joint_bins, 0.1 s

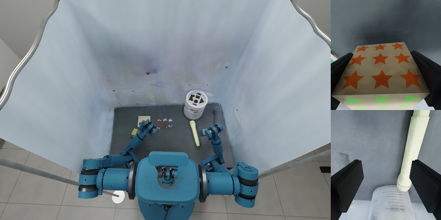R joints 129 -100 64 112 7 -136 22, 417 -300 123, 26 5 -96, -19 98 0, 54. L joints -107 -107 140 -103 19 136 68, 417 254 59, 10 32 -94, -96 29 0, 56. Camera -124 6 1382, 51 2 -86, 4 -100 0

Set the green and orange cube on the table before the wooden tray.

128 128 128 128 128 128 128 192 131 123 142 132 128 126 131 157
